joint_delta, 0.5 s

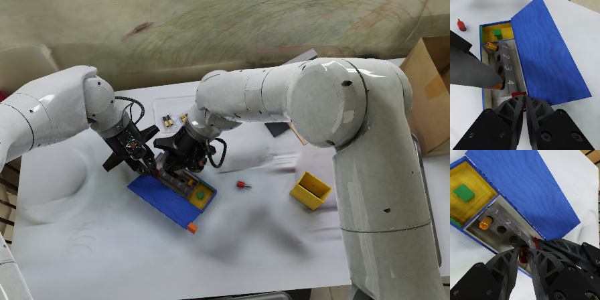R joints 17 -92 -65 -80 11 -39 -4, 378 75 44, -23 51 -83, 5 86 52, 15. L joints -6 -65 51 -68 -41 -39 -61, 371 126 27, -45 -32 -84, -58 82 0, 0. Camera 102 -4 864, 34 -6 -94, -12 -99 2

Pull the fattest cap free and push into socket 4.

R512507499495501491501507 L499500500498500504500500
